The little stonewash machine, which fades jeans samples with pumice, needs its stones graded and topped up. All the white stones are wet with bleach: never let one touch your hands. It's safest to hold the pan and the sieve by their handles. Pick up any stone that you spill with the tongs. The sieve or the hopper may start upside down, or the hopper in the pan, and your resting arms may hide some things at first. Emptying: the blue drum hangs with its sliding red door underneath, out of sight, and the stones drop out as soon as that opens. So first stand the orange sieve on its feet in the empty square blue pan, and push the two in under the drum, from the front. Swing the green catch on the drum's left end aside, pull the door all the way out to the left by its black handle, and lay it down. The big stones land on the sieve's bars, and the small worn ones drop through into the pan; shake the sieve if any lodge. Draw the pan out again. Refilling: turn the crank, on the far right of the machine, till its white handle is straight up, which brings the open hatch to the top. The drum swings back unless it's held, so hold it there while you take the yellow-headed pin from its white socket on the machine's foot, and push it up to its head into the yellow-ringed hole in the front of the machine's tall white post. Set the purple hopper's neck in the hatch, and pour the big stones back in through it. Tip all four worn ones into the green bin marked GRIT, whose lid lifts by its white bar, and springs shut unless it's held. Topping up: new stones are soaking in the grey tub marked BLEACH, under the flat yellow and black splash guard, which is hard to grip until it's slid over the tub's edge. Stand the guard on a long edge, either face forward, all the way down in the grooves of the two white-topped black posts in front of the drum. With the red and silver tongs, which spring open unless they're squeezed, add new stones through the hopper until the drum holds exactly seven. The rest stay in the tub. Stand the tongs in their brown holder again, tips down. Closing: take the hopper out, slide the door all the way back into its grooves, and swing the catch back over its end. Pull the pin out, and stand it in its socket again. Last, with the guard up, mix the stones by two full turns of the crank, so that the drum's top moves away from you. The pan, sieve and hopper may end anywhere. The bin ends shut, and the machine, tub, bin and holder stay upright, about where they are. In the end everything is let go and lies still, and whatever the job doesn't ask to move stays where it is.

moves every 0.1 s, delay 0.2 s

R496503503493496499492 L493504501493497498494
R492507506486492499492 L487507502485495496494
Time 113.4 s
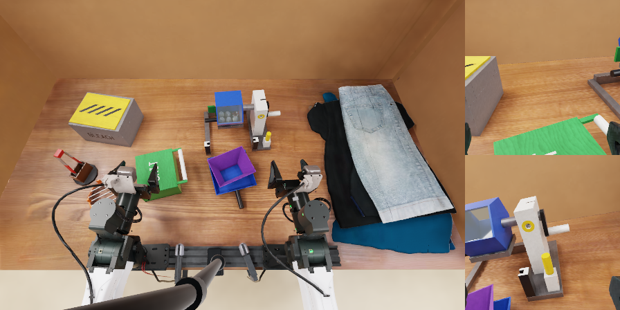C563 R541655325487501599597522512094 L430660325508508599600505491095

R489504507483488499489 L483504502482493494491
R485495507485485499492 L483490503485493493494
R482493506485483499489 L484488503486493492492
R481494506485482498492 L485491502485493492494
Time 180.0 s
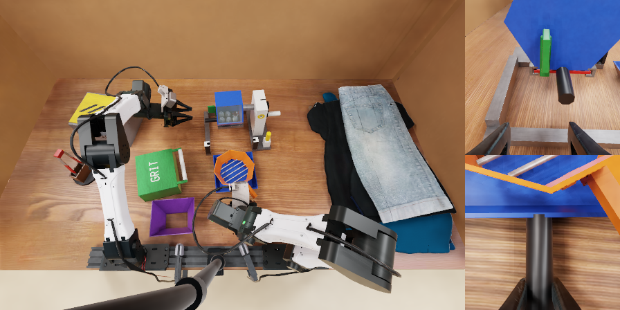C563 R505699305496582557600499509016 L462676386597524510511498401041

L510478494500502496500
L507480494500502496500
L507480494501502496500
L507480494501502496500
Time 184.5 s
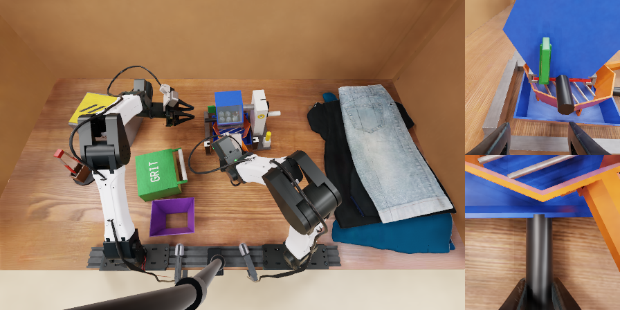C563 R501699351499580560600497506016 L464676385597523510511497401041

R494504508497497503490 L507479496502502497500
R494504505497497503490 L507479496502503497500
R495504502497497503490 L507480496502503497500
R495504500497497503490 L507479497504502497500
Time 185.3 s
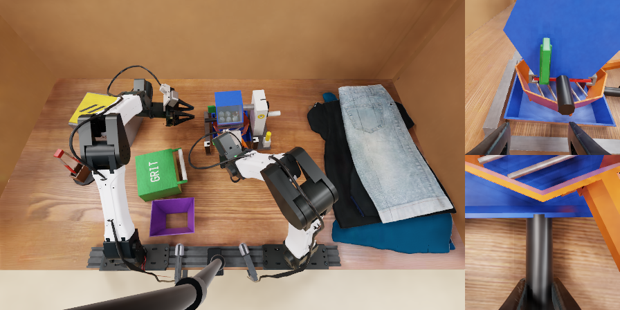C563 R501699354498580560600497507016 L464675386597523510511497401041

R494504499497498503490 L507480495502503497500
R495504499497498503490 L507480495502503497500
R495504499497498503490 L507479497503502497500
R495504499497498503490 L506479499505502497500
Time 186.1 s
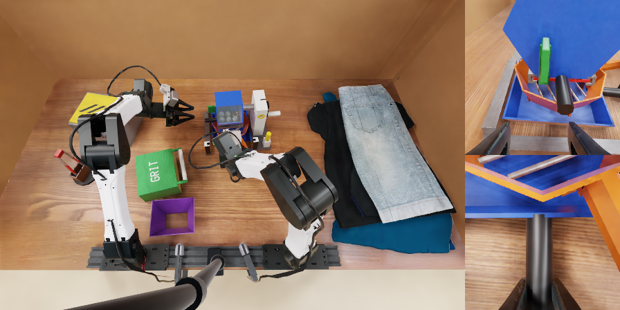C563 R500700355497580560600498507016 L464675386597523510511496401041

R497503498 L507480495502503497500
R498503498 L507480495502503497500
R499503497 L507479496503503497500
R500503497 L506479498505502497500
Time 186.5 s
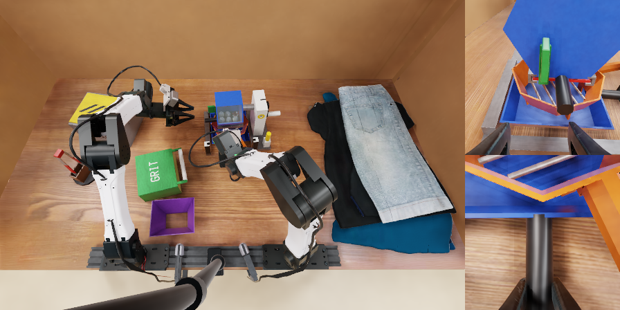C563 R499700355495581559600500508016 L464676385597524510511494401041

R500503497 L507479499505502497500
R500503497 L507479498504502497500
R500503497 L507480496502502497500
R500503497 L507480496502502497500
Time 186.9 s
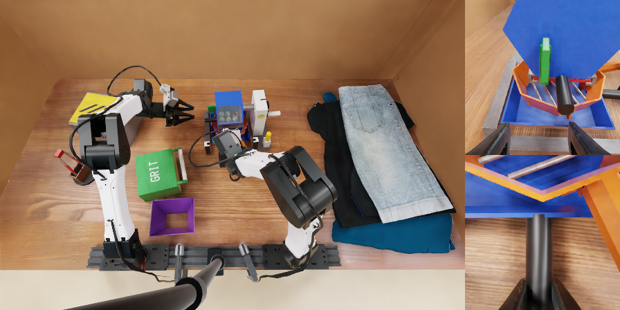C563 R499700355495581559600500508016 L464675385597523510511497401041

R500503497 L507480496502502497500
R500503498 L507480496502503497500
R500503498 L507480496502503497500
R500503498 L507479497504502497500
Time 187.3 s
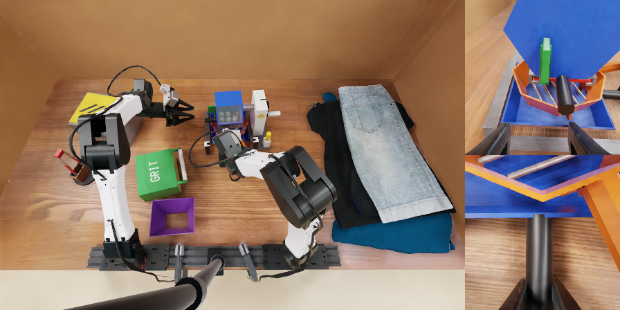C563 R499700355495581559600500508016 L464675385597524510511495401041

R500503498 L506479499505502497500
R500503498 L507479497504502497500
R500502498 L507480496502502497500
R500502498 L507480496502502497500
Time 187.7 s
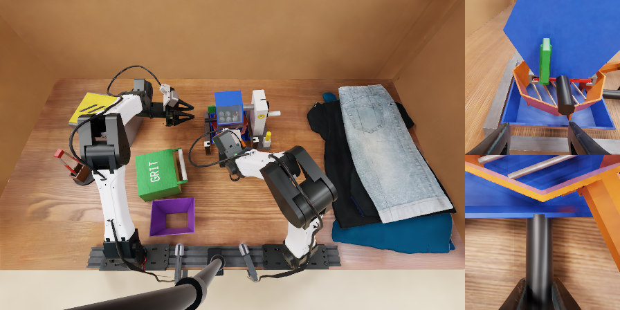C563 R499700355495581558600500508016 L464675386597523510511497401041

R500503498 L507480495502503497500
R500503498 L507480495502503497500
R500503498 L507480497503502497500
R500503498 L507479499505502497500
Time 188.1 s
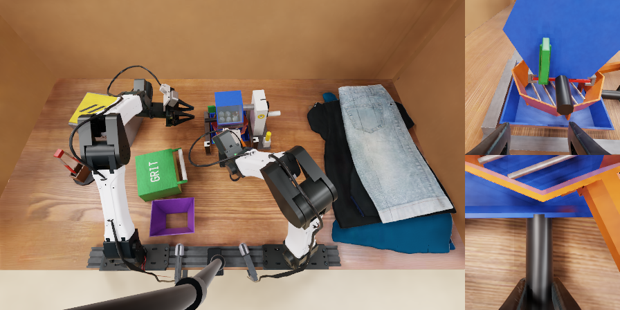C563 R499700355495581558600500508016 L464676385597524510511495401041

R500503498 L506479497504502497500
R500503498 L507480495502503497500
R500502498 L507480495502503497500
R500503498 L507479497503502497500
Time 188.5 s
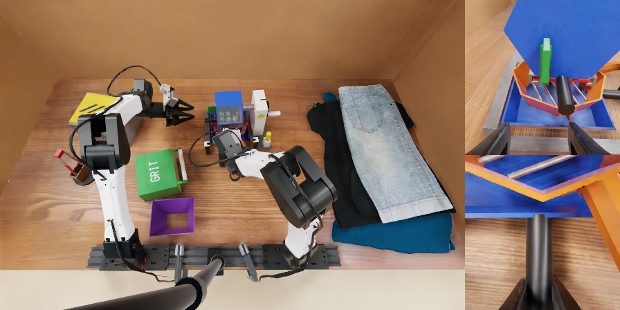C563 R499700355495581558600500508016 L464675385597524510511495401041

R500502498 L507479499505502497500
R500502498 L507479498504502497500
R500502498 L507480496502502497500
R500502498 L507480496502503497500
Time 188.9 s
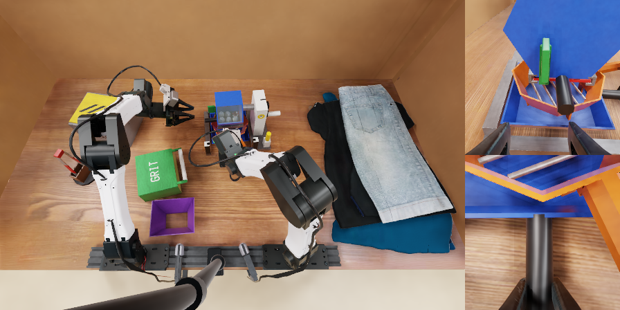C563 R499700355495581558600500508016 L464675386597523510511497401041

R501502498 L509480496503503497500
R500502498 L512480498504503497500
R500502498 L514480499505503497500
R500502498 L515481498503502497500
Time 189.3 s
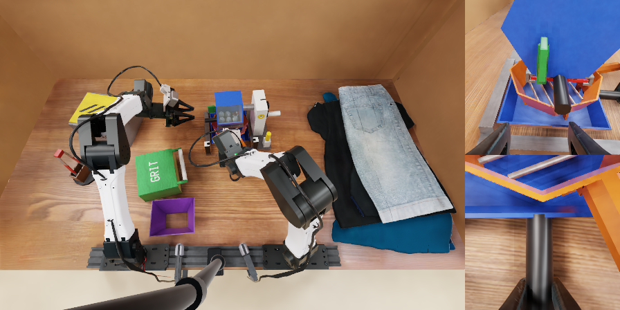C563 R499700355495581558600500508016 L464675385597523510511496401041

R500502498 L515482496502502497500
R500502498 L514483494499502497500
R500502498 L514482494499502498500
R500502498 L514482495
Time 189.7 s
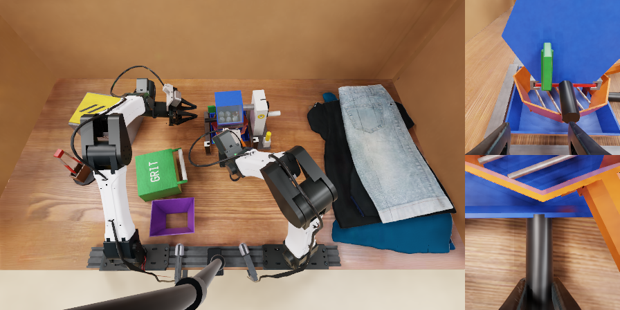C563 R499700355495581558600500508016 L467676386597523510511499401041

R501502498 L514482495501502498500
R501502498 L514482495501502498500
R500502498 L514483495501502498500
R501502498 L514483495
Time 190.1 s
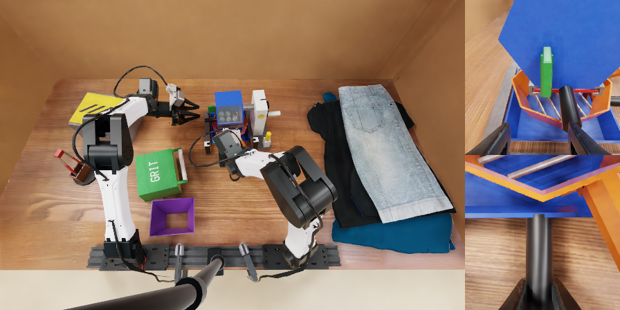C563 R499700355495581558600500508016 L470676387597523510510500401041

R500502498 L516483495
R501502498 L517483495
R500502498 L520484495
R501502498 L521485495500502498500
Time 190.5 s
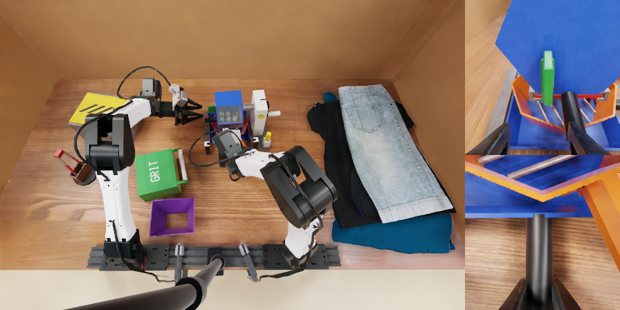C563 R499700355495581558600500508016 L472676387597523510510502401041

R501502498 L518485494
R500502498 L516485494
R500502498 L514484495
R501502498 L514484495
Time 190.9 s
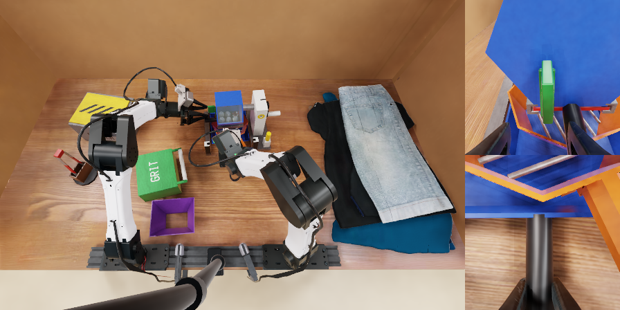C563 R499700355495581558600500508016 L477677388597523510510502401041

R501502498 L515485494
R501502498 L515485494
R500502498 L514486494
R500502498 L511486494
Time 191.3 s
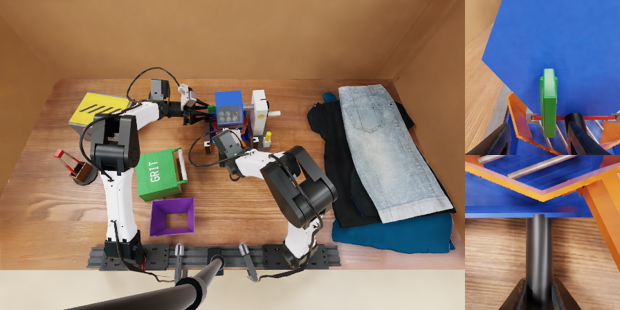C563 R499700355495581558600500508016 L480677388597522510510502401041

R500502498 L509487494
R501502498 L507486494
R501502498 L507487494
R501502498 L507486494
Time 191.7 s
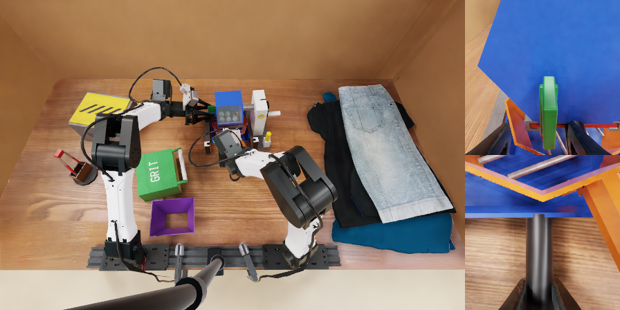C563 R499700355495581558600500508016 L481677388597522510510501401041

R500502498 L507487494
R501502498 L507486494
R501502498 L507486494
R501502498 L507487494
R500502498 L507486494
R500502498 L507486494
R501502498 L507486494
R501502499 L507486494
R501502499 L507486494
R500502498 L507486494
R500502498 L506487494
R501502499 L503490496
R501502499 L501495498
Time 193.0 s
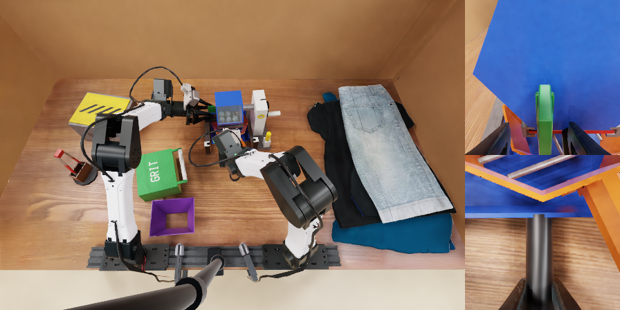C563 R499700355495581558600500508016 L482675387597522509509502400041

R501502498 L500498498
R500502498 L500499498
R501502498 L500499498
R500502499 L500499498
R501502499 L500499498
R501502498 L500499498
R500502498 L500498499
R500502498 L500498499
R501502499 L500498499
R501502499 L500498499
R500502498 L500498499
R500502498 L500498499500501500468
R501502499 L500498499500501500468
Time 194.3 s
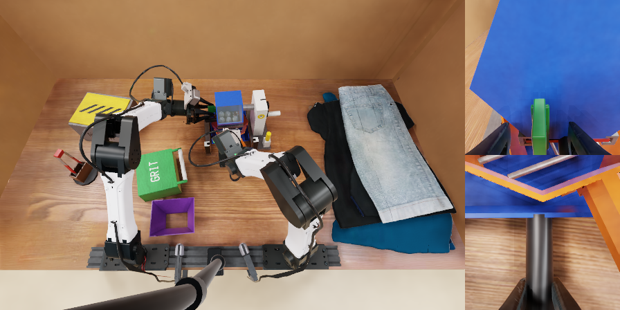C563 R499700355495581558600500508016 L482674387597522509509502400041

R501502499 L500497500501501500485
R500502498 L500496501
R500502498 L500495501503501499500
R501502499 L500494502503501499500
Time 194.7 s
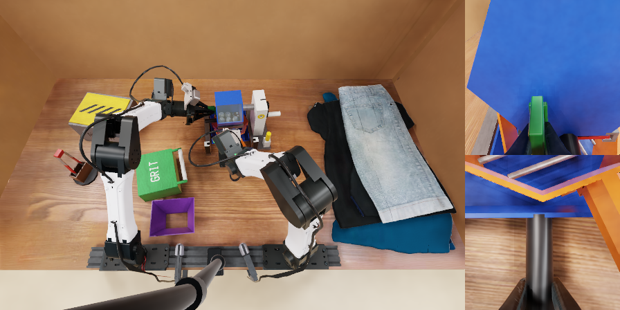C563 R499700355495581558600500508016 L482675386597523509509499400008

R501502499 L500494502511501500500
R500502498 L500495502519501501500
R500502498 L500496501524501502500
R501502499 L500498499524501503500
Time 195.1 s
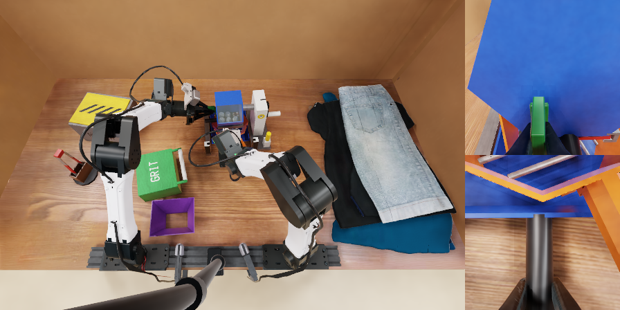C563 R499700355495581558600500508016 L482674387597522510509507401007

R501502499 L500498499525501503500
R500502498 L500498499526501503500
R500502498 L501498499526501503500
R501502499 L501499499526501504500
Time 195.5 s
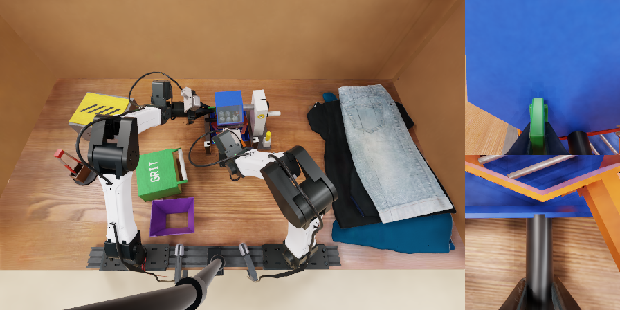C563 R499700355495581558600500508016 L482674387597520516509533406007

R501502499 L501499499525501504500
R500502499 L501499499526501504500
R500502499 L501499499526501504500
R501502498 L501499499526501504500
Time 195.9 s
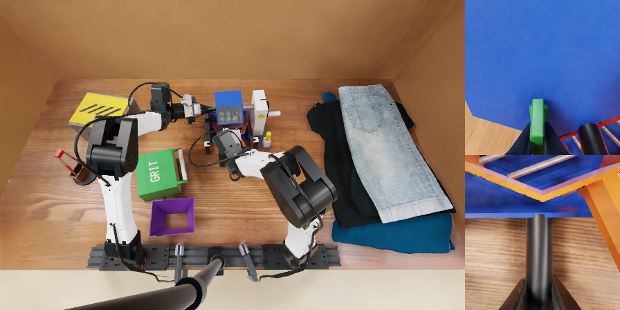C563 R499700355495581558600500508016 L482673387596517520507557418007

R500502499 L501500499526501504500
R500502498 L501500499526500504500
R500502498 L501501499526500504500
R501502499 L501502500525500504500
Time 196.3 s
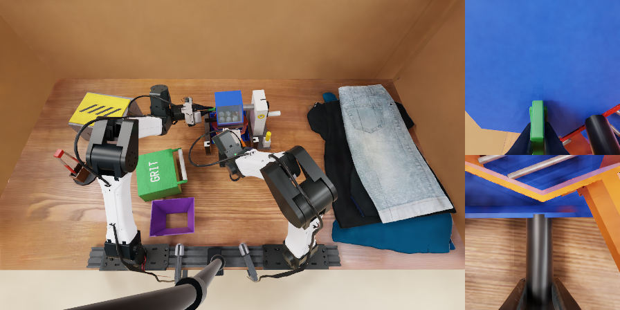C563 R499700355495581558600500508016 L482673387596513524505578438007

R501502499 L501503500525500504500
R500502498 L501505501525500504500
R500502498 L501508502524499504500
R501502499 L501510502524499504500
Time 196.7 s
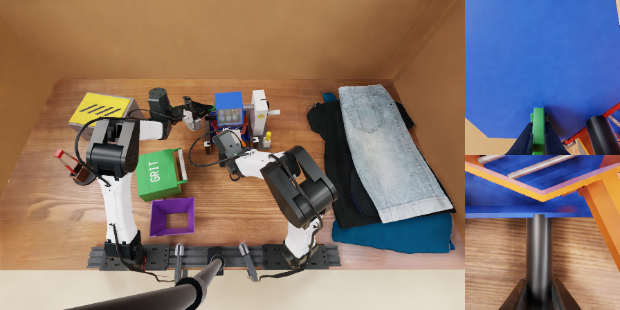C563 R499700355495581558600500508016 L482671387596508527503593462007

R501502499 L501513502516500503500
R501502498 L501515501507500503500
R501502498 L501516501
R500502498 L501516501
